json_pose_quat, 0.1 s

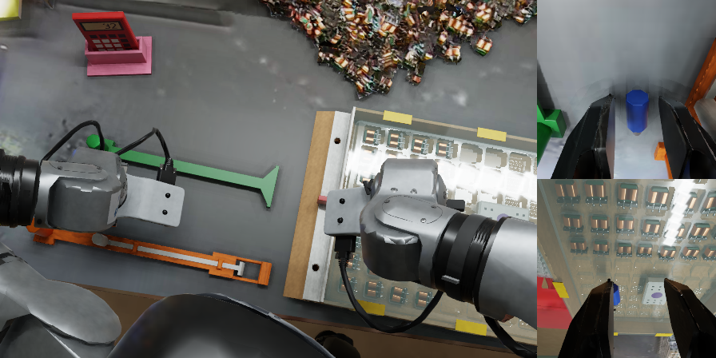R 255 -91 99, 10 -29 -95, 93 36 -2, 35. L 121 259 13, -5 17 -98, -94 -34 -1, 29. Camera 100 17 724, 20 11 -97, 47 -88 0
{"right": {"position": [0.255, -0.091, 0.099], "rotation": [0.122, 0.556, 0.816, -0.094], "gripper": 0.035}, "left": {"position": [0.121, 0.259, 0.013], "rotation": [0.056, -0.817, 0.570, 0.072], "gripper": 0.029}}

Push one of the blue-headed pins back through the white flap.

{"right": {"position": [0.259, -0.108, 0.099], "rotation": [0.149, 0.550, 0.815, -0.106], "gripper": 0.036}, "left": {"position": [0.113, 0.264, 0.011], "rotation": [0.057, -0.818, 0.566, 0.086]}}
